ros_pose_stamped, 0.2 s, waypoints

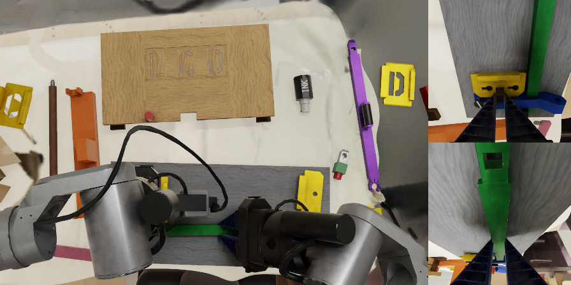R 208 -35 13, 0 46 -89, -100 -1 0, 19. L 263 102 26, 0 -5 -100, -100 0 0, 14. Camera 304 1 749, 10 -3 -100, 0 -100 3
right_pose: {position: {x: 0.2076, y: -0.0352, z: 0.0127}, orientation: {x: -0.690, y: 0.684, z: 0.168, w: 0.168}}
right_gripper: {position: 0.0190}
left_pose: {position: {x: 0.2625, y: 0.1015, z: 0.0257}, orientation: {x: 0.706, y: -0.707, z: 0.018, w: 0.019}}
left_gripper: {position: 0.0140}

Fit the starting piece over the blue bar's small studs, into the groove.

right_pose: {position: {x: 0.2077, y: -0.0351, z: 0.0127}, orientation: {x: -0.690, y: 0.684, z: 0.168, w: 0.168}}
right_gripper: {position: 0.0000}
left_pose: {position: {x: 0.2619, y: 0.1023, z: 0.0201}, orientation: {x: 0.708, y: -0.706, z: 0.016, w: 0.020}}
left_gripper: {position: 0.0000}
